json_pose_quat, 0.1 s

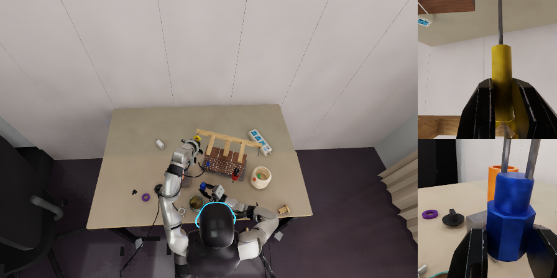R 283 55 132, 47 88 0, 88 -47 0, 30. L 440 90 302, 72 -22 -66, 29 96 0, 16. Camera -128 33 1189, 56 0 -83, 4 -100 3
{"right": {"position": [0.283, 0.055, 0.132], "rotation": [0.364, -0.605, -0.366, -0.606], "gripper": 0.030}, "left": {"position": [0.440, 0.090, 0.302], "rotation": [0.410, 0.134, 0.900, -0.061], "gripper": 0.016}}

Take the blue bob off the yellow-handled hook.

{"right": {"position": [0.284, 0.055, 0.132], "rotation": [0.364, -0.605, -0.365, -0.607], "gripper": 0.000}, "left": {"position": [0.442, 0.093, 0.300], "rotation": [0.412, 0.131, 0.900, -0.059], "gripper": 0.000}}
